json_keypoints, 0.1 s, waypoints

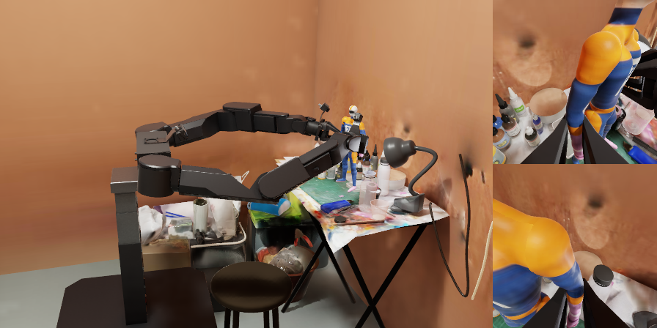R 876 -91 214, 77 59 -25, 60 -80 0, 14. L 821 2 218, 87 -44 -22, -45 -89 0, 14. Base. Camera 88 -1721 771, 19 92 -34, 98 -21 0
{"right": {"points": [783.1, -161.0, 244.1, 865.4, -77.1, 214.4, 886.2, -104.4, 214.5]}, "left": {"points": [716.6, 55.5, 243.7, 813.3, -12.7, 217.9, 828.6, 17.2, 217.8]}, "base": [0.0, 0.0, 0.000]}

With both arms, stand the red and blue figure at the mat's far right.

{"right": {"points": [784.3, -164.7, 238.7, 870.7, -85.9, 209.9, 882.9, -101.8, 210.0]}, "left": {"points": [717.7, 51.7, 237.5, 818.1, -9.7, 211.8, 827.0, 8.2, 211.9]}}
